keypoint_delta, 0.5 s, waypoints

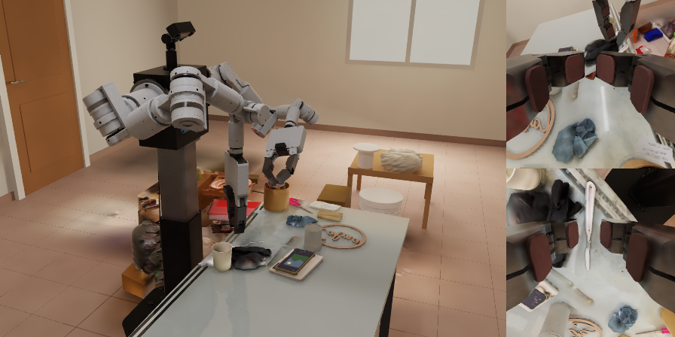R -61 815 1593, -1 100 0, -31 -1 95, 41. L 88 699 1773, -23 50 -84, -88 27 40, 15. Camera 895, 0 34 94, 100 0 0

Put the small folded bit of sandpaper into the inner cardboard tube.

R500500500498500504501500496 L510502580485541549476555546
